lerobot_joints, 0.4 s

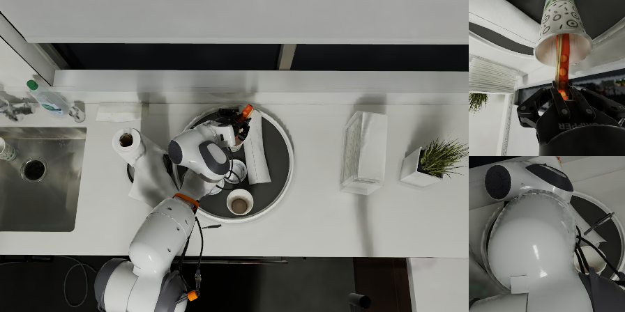R joints -1 44 -16 -80 -60 162 85, 855 -211 176, 61 -53 -59, 66 75 0, 24. Camera 359 -236 1389, 28 4 -96, 12 -99 0
{"j1.pos": -0.6, "j2.pos": 44.4, "j3.pos": -16.5, "j4.pos": -79.6, "j5.pos": -60.2, "j6.pos": 162.1, "j7.pos": 85.2, "grip.pos": 27}

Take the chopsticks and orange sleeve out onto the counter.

{"j1.pos": -2.8, "j2.pos": 36.2, "j3.pos": -11.8, "j4.pos": -80.1, "j5.pos": -52.2, "j6.pos": 156.1, "j7.pos": 72.6, "grip.pos": 0}
